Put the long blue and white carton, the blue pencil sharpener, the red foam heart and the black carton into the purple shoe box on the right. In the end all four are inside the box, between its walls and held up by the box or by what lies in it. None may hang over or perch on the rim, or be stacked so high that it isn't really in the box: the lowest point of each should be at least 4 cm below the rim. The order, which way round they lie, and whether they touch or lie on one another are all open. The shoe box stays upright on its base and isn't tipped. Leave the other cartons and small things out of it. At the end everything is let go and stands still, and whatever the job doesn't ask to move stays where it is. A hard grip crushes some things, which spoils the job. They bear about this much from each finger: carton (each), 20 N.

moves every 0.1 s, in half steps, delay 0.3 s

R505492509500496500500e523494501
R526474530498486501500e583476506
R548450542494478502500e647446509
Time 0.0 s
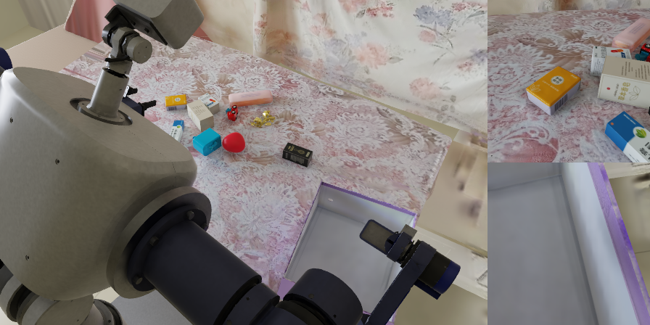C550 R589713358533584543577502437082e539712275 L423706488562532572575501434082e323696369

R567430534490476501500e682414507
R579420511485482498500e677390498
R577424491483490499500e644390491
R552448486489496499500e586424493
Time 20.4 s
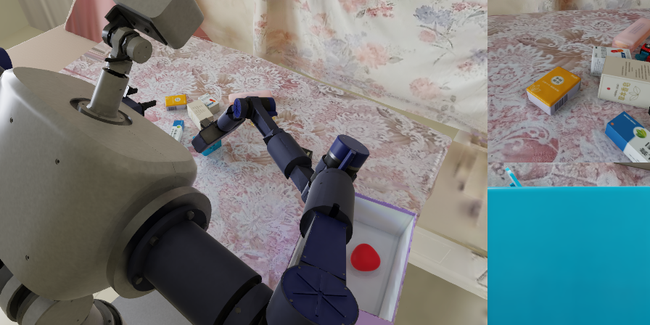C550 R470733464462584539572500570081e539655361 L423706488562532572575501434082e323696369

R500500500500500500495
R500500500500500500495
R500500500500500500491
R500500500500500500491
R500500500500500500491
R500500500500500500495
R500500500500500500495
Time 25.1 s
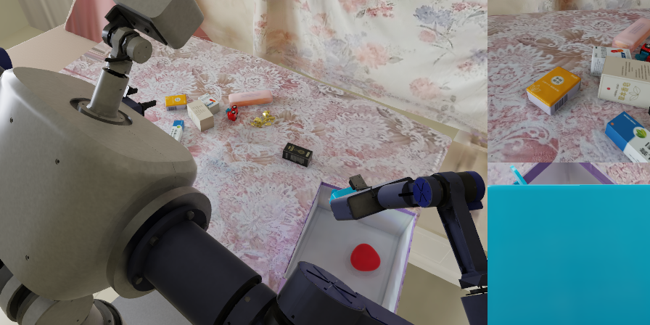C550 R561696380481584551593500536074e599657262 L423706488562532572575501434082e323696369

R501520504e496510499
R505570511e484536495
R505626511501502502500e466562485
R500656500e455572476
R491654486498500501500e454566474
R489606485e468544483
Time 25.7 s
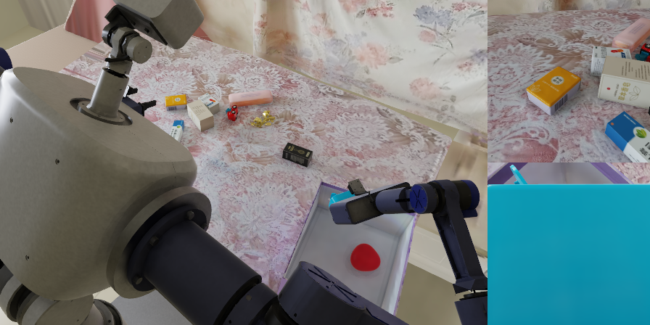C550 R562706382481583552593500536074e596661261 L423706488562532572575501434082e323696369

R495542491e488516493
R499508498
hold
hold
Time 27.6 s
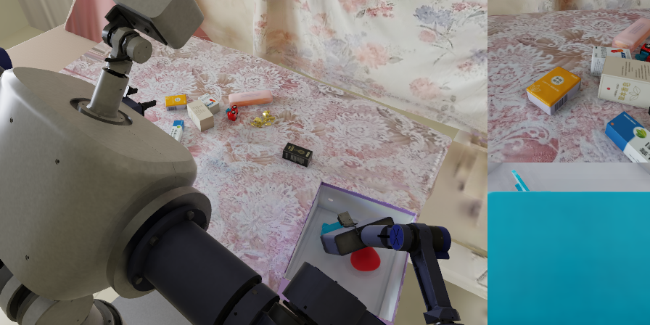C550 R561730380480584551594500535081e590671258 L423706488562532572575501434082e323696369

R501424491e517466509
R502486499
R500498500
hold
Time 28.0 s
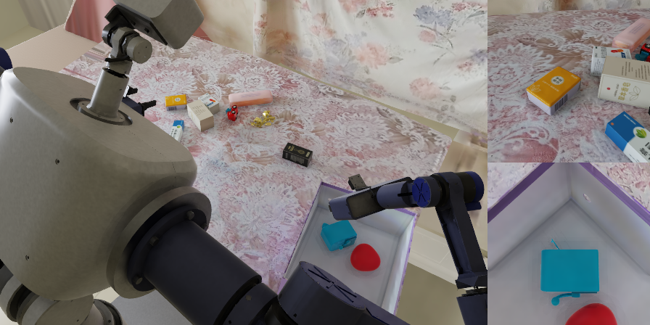C550 R561695381481584551593500536081e598659263 L423706488562532572575501434082e323696369

hold
R502500508e499504504
R511502530503498497500e497512526
R522502558505494494500e495522552
R525502582505488494500e493530580
R522504604504484493500e486532605
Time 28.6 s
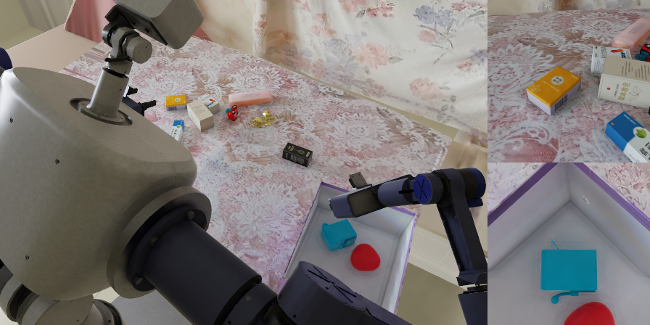C550 R561695382481584551593499536081e598660266 L423706488562532572575501434082e323696369

R512510615501482491500e479528622
R498512624499478490500e471520638
R482514627496472489500e462510648
R463516624494468487500e452500651
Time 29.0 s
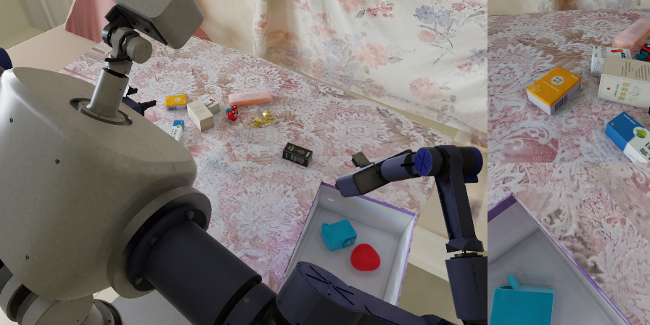C550 R567696400481584551589493545081e595665283 L423706488562532572575501434082e323696369

R445516613490466488500e443488647
R432514600490464486500e437478636
R425512584490464486500e435470622
R426508567488466487500e436468603
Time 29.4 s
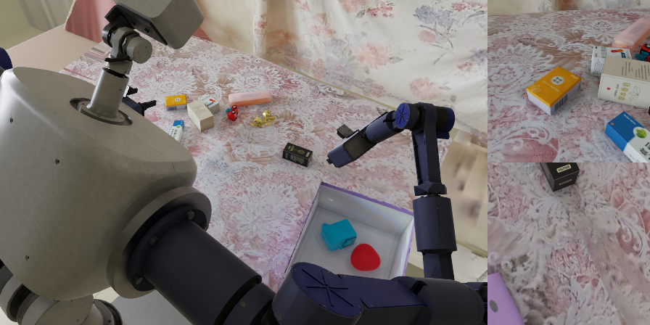C550 R561701429478588542574487566081e585666316 L423706488562532572575501434082e323696369

R436504549490472488500e444468584
R449502532493480492500e457476557
R470502518496488495500e473484534
R487500506e490492514
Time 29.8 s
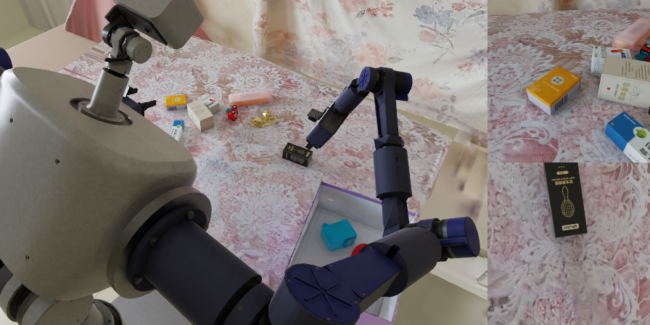C550 R548703442478593531556486582081e574662336 L423706488562532572575501434082e323696369

hold
hold
hold
hold
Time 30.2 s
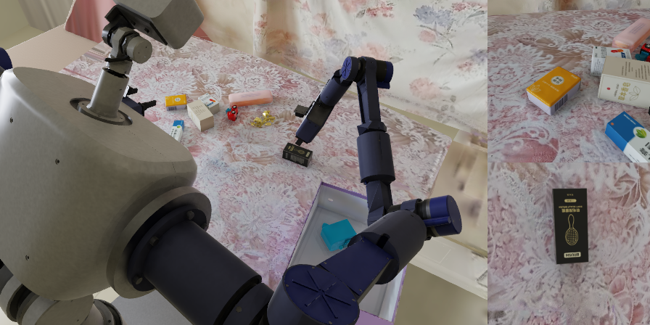C550 R543704446479594527549487586081e569659343 L423706488562532572575501434082e323696369

R501542510e489512504
R501626523e469540501
R499646517498502501500e464546498
R495572506e481522500
R498514501
hold
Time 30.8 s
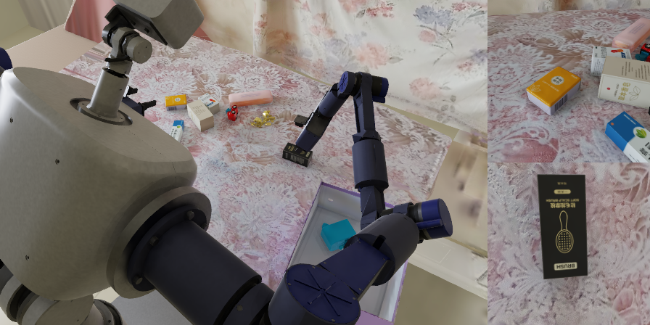C550 R544720448480594527549486586081e566663343 L423706488562532572575501434082e323696369

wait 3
R495506504500500500495
R492512507500500500495
R492514507500500500494
R495514506500500500494
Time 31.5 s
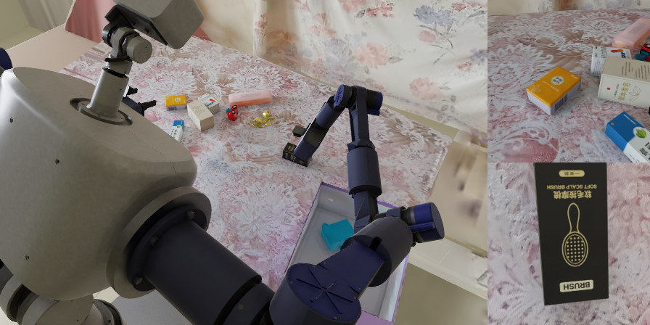C550 R543726449480594526550487586080e564666343 L423706488562532572575501434082e323696369

R495512506500500500494
R497512503500500500494
R497510503500500500494
R499510502500500500494
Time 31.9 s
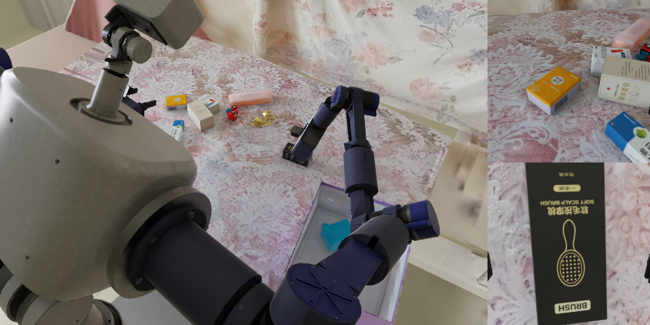C550 R542728450479594527550487586072e562666344 L423706488562532572575501434082e323696369

R499508502500500500494
R499508502500500500494
R497508503500500500494
R498508501
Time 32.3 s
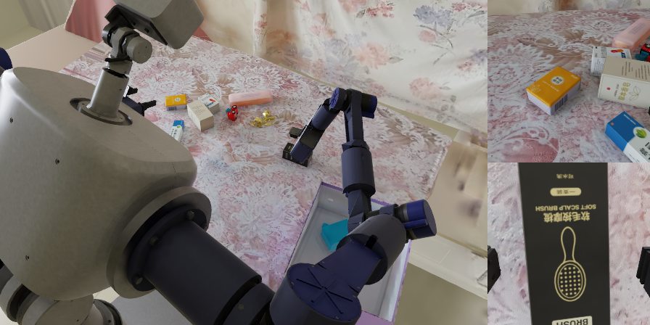C550 R541730451479594527550487586064e561666344 L423706488562532572575501434082e323696369

R498506501
R499504502
R499504502
R498504501
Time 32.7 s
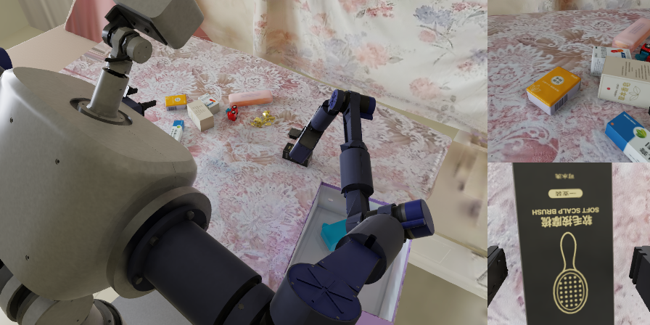C550 R541731451479594527550487586058e560666345 L423706488562532572575501434082e323696369

R498506501
R498506501
R498504501
R501504502
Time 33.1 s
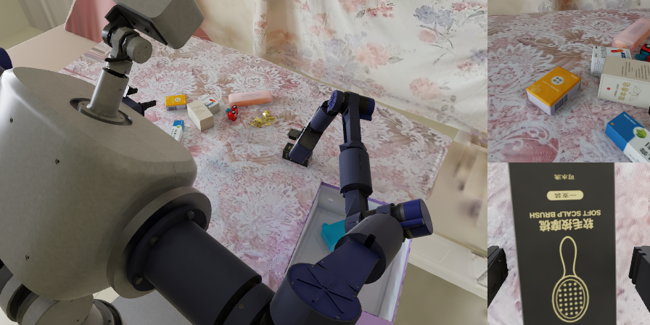C550 R541732452479594527550487586058e560667345 L423706488562532572575501434082e323696369

R501506502
R498504501
R498504501
R499504502
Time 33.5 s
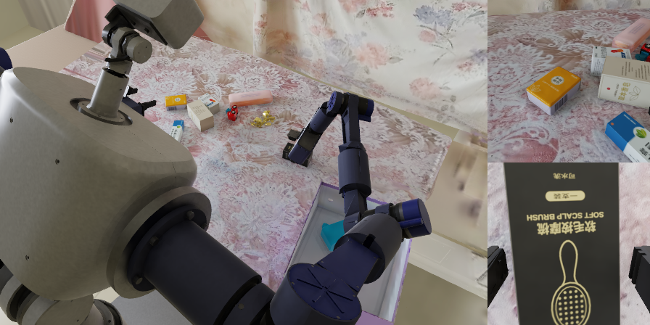C550 R541733452479594527550487586058e560667345 L423706488562532572575501434082e323696369

hold
hold
hold
hold
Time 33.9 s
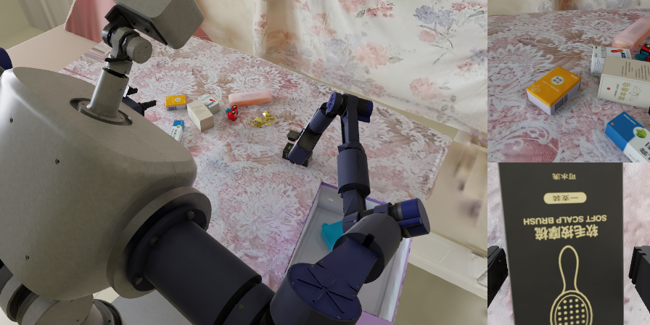C550 R540734452479594527550487586058e559667346 L423706488562532572575501434082e323696369

R500500500500500500495
R500500500500500500495
R500500500500500500494
R500500500500500500494
R500500500500500500494
R500500500500500500494
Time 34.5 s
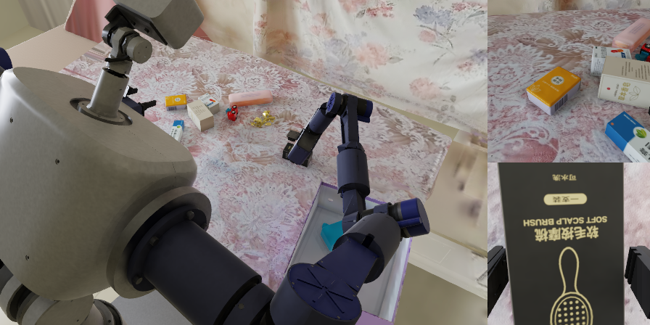C550 R540734452479594527550487586053e559667346 L423706488562532572575501434082e323696369

R500500500500500500494
R502500499500500500494
R500500500500500500494
R500500500500500500494
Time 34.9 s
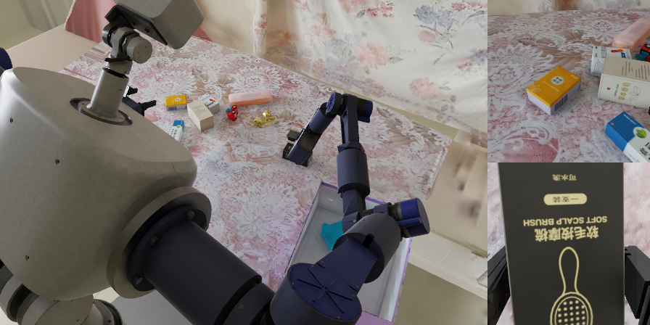C550 R540734452479594527550487586045e559667346 L423706488562532572575501434082e323696369

R500500500500500500494
R500500500500500500495
R500500500500500500507
hold
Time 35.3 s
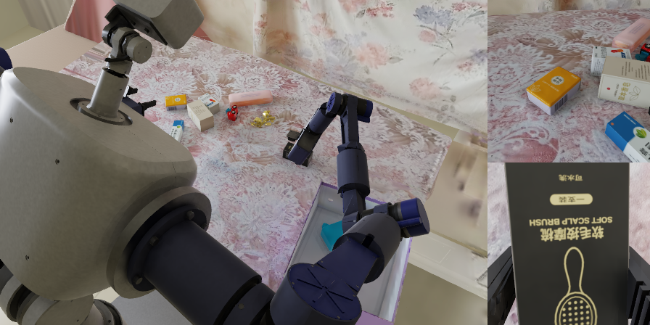C550 R540734452479594527550487586041e559667346 L423706488562532572575501434082e323696369

hold
hold
hold
R504454499e516484499
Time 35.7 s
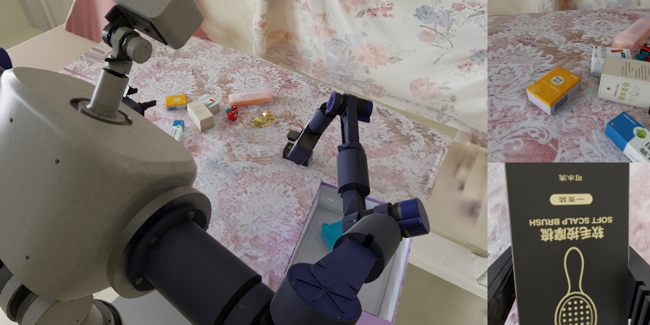C550 R540734452479594527550487586041e561665345 L423706488562532572575501434082e323696369

R507358488502502501500e552452492
R506296465e575428485
R505338455499498498500e560438486
R503432476e525470494
R503488495
hold
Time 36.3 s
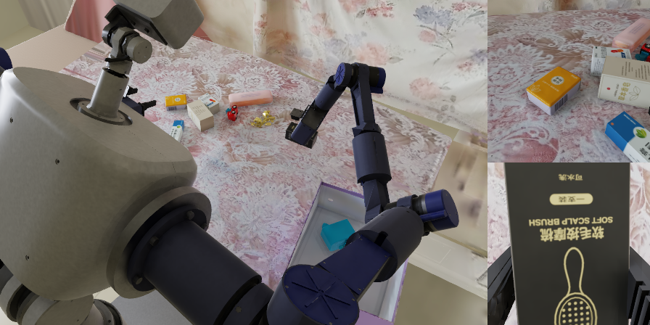C550 R541706447479594527551487585041e568658344 L423706488562532572575501434082e323696369

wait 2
R506498494501496498500e508498493
R525490473504486493500e534490473
R548484444507474488500e563480445
R562480410508464485500e587470415
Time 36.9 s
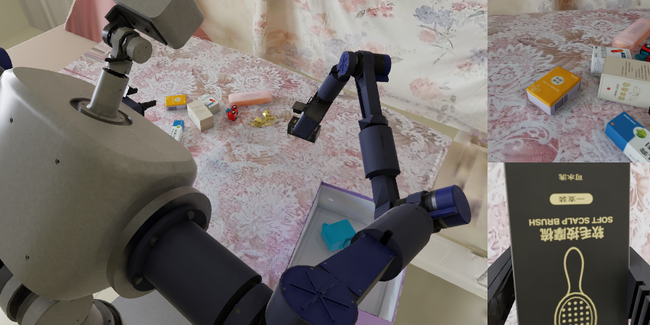C550 R541701445480594527549486586041e573654342 L423706488562532572575501434082e323696369

R564484376505456484500e598458388
R558492340499450484500e597446368
R543500307494448487500e588438350
R521506289490450495500e571438342
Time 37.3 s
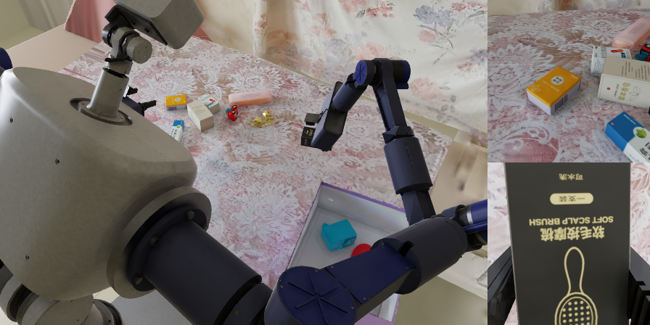C550 R550698430482595527527479594041e585649329 L423706488562532572575501434082e323696369

R503510277486454502500e553438339
R485506289485460507500e533442350
R475500317486468510500e515452372
R474498360488478510500e506464402
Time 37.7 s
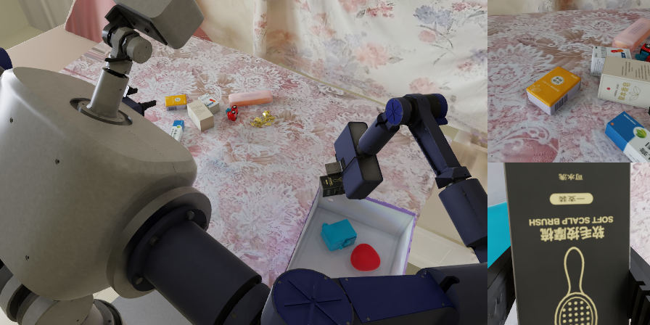C550 R556698389479597514487483598041e602637299 L423706488562532572575501434082e323696369

R479496419494488506500e499480444
R493498469e499492475
R498500494
hold
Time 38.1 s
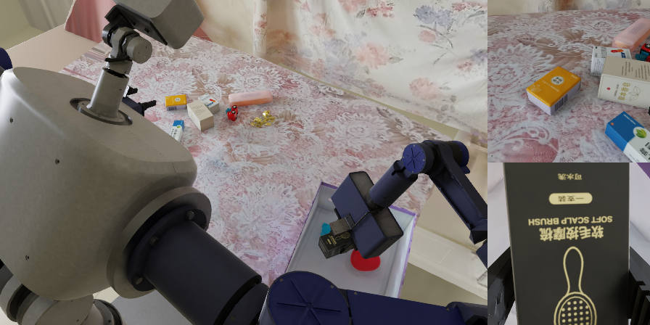C550 R551698354471596500467490594041e606628275 L423706488562532572575501434082e323696369

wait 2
R504542507501502504500e498518499
R511638515502504508500e493560496
R513712500502506508500e486588494
R505682482e487572491
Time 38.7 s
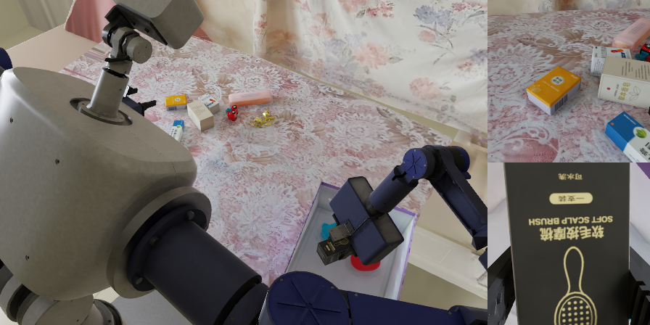C550 R550701353469595500466489593041e606631272 L423706488562532572575501434082e323696369

R498578486e493532498
R497516497
hold
hold
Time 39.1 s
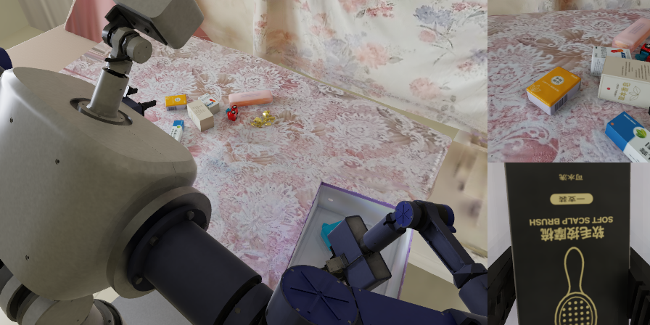C550 R553733351467594502469487594041e604641270 L423706488562532572575501434082e323696369

hold
R500500500500500500514
R500500500500500500513
R500500500500500500506
hold
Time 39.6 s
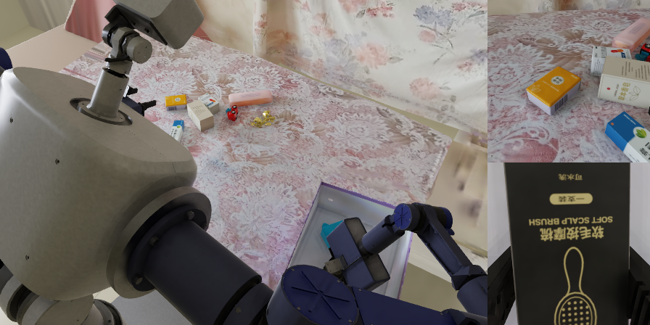C550 R553734351466594502469487594044e604642270 L423706488562532572575501434082e323696369

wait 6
R511484503e502492501
R538436514e505470496
R566370524502498501500e510446491
R580310523506496505500e511424480
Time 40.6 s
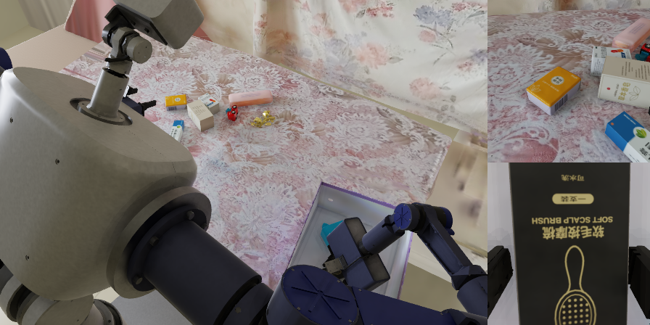C550 R553733352466594502469487594053e604641270 L423706488562532572575501434082e323696369

R576266510511490507500e506412471
R560242490517484509500e501412462
R538244467519480509500e495418458
R520270450519478509500e492430459
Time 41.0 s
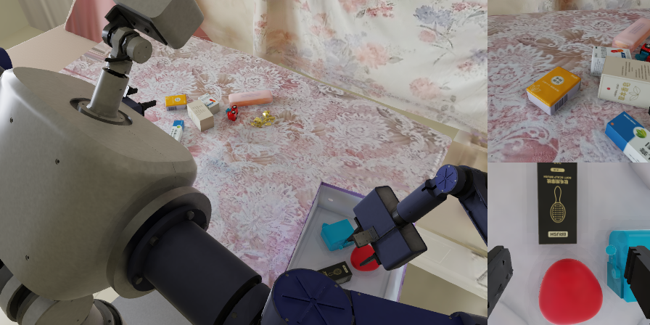C550 R566702355463593503466484593054e605630268 L423706488562532572575501434082e323696369

R507322448518480505500e489450464
R502394464513486502500e493472477
R502460485504494501500e497488490
R501492496
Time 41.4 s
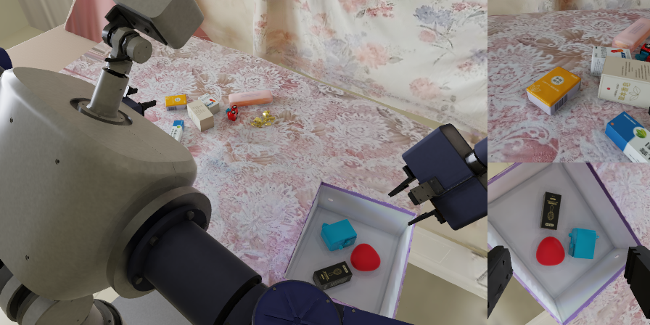C550 R573652348456589509454469583054e605614260 L423706488562532572575501434082e323696369

hold
hold
hold
L506500498498500499500e501502504
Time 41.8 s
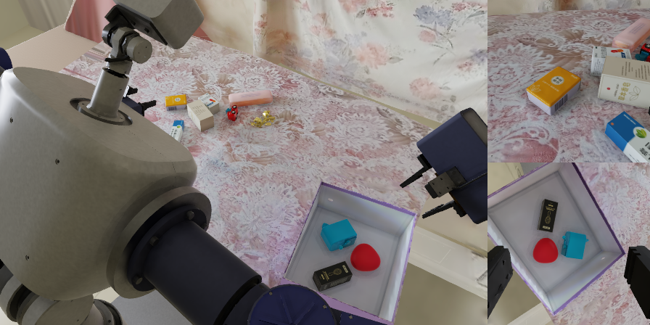C550 R573643345455589510451466580054e604611257 L423706488562532572575501434082e323696369

L522496495494502494500e507510515
L544492493488504487500e513520528
L567488488480504481500e520530544
L585482478474506477500e528536558
L599478468470510476500e534538569
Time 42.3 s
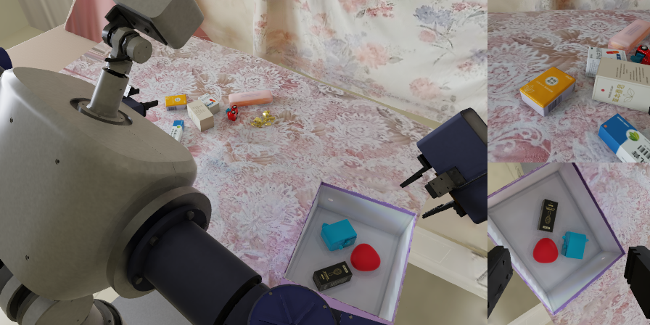C550 R573643345455589510451466580054e604611257 L426705488564533570575496434082e324698372

L612472457466514477500e541542586
L617470445463516480500e549540598
L617468431459518483500e556536606
L610470416457520490500e560528615
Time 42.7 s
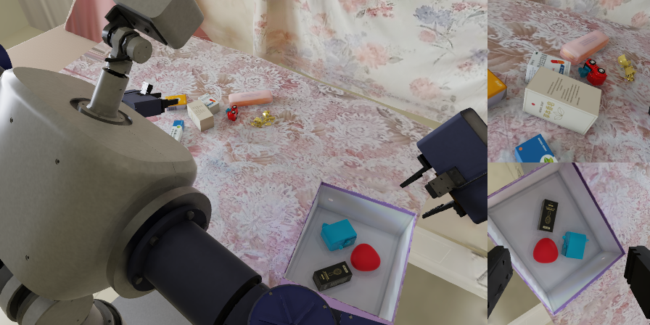C550 R573643345455589510451466580054e604611257 L445702482573535559568469434082e330705385

L597478407460520498500e564518620
L583486401462520505500e568508628
L561498404465518517500e571496631
L538510411472514525500e574484632
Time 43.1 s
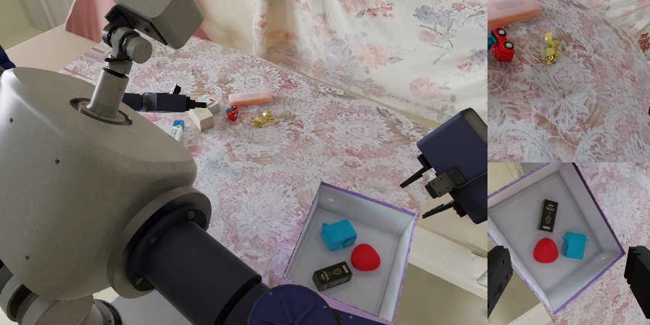C550 R573643344455589510451466580054e604611257 L469697465583543536556441441082e342712407

L513520427478508532500e569472629
L489532449486502538500e565460624
L469536474496496541500e562450619
L451538498503488543500e557440612
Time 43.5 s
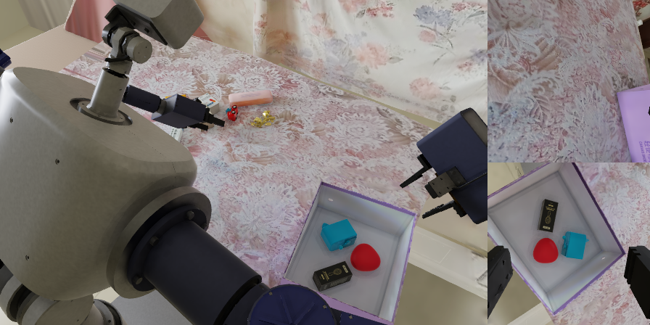C550 R573643345455589510451466580054e604611257 L480699445578561513559435452082e357710434

L440534523509482543500e553434603
L432526546515478541500e547430592
L429512562521474535500e540428582
L425502569525472532500e532430572
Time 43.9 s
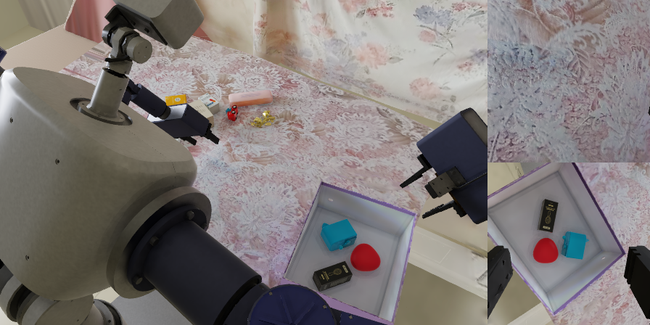C550 R573643344455589510451466580054e604611257 L472707440554583515580455460082e369699458

L431492574525472528500e527434561
L437482574525474521500e520438552
L445478565524478518500e515446541
L456478553521482514500e512456532
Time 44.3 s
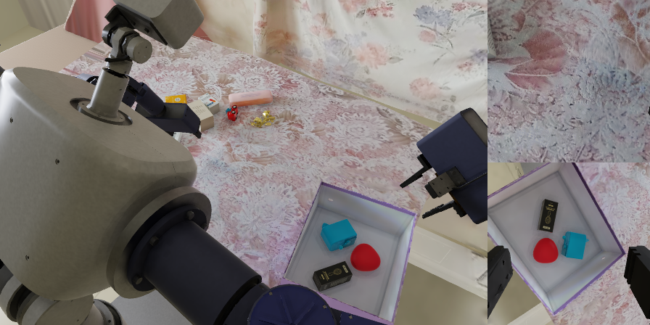C550 R573643344455589510451466580054e604611257 L456710452525590536595483474082e378685475

L470480538515486508500e509468522
L484488522507492504500e504482511
L492496509e501492504
hold
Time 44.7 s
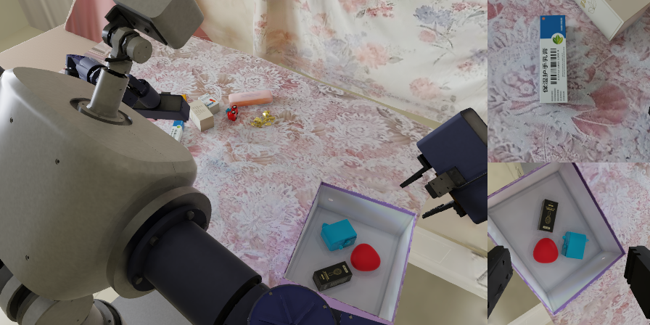C550 R573643344455589510451466580054e604611257 L445706465508585552599498488082e381675483

hold
hold
hold
L504528507e485504500
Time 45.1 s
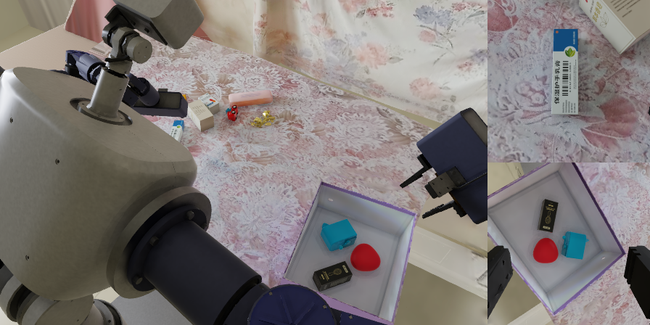C550 R573643344455589510451466580054e604611257 L443705467505584554600500490082e380673484

L507592523e452514500
L501636537500502500500e428520497
L492616534e436516497
L490552516e472506498
L497510503
hold
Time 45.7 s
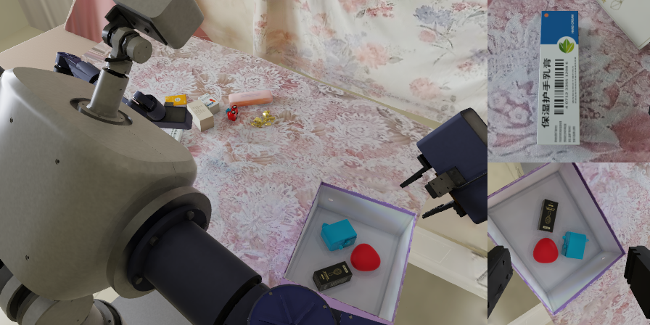C550 R573643344455589510451466580054e604611257 L443727473505584554599500490082e372675484

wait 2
L502506506500502500495
L504510511501502502495
L502510512501502502494
L500508508500500500494
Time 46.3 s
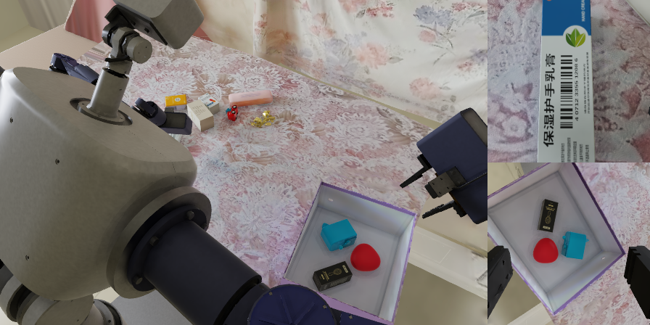C550 R573643344455589510451466580054e604611257 L443728473506584554599500489081e369676484

L500510506500500500494
L500510506500500500494
L500510506500500500494
L502508506500500500494
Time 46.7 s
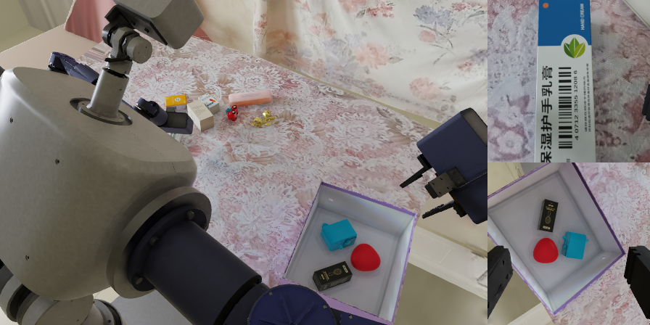C550 R573643344455589510451466580054e604611257 L444730475506584555599500489074e368675484

L501508504500500500494
L499508504500500500494
L499506504500500500494
L501506504500500500494
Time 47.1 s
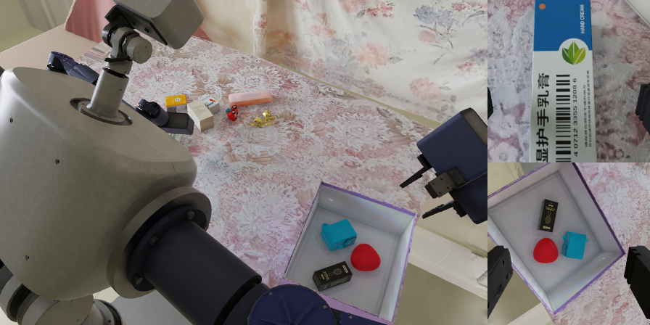C550 R573643344455589510451466580054e604611257 L444732476506584555599500489068e367675484

L501506504500500500494
L499506504500500500494
L499506504500500500494
L499506504500500500494
